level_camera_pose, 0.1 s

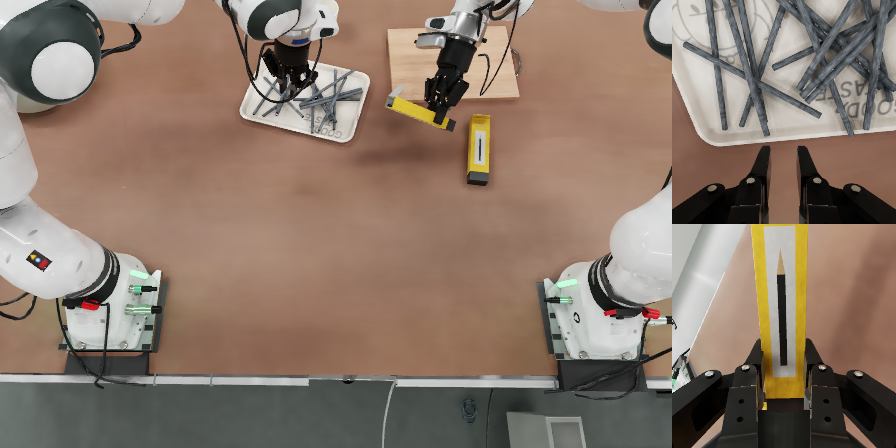R 219 914 605, -31 49 -82, -43 70 58, 30. L -123 906 680, -16 99 -7, 89 11 -44, 22. Camera 1028, -1 94 35, 100 1 0
R555728401469549418457570558030 L469726420484599493589511456022

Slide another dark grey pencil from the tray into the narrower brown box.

R555728401469549418457570558000 L463731422494599486597502475022
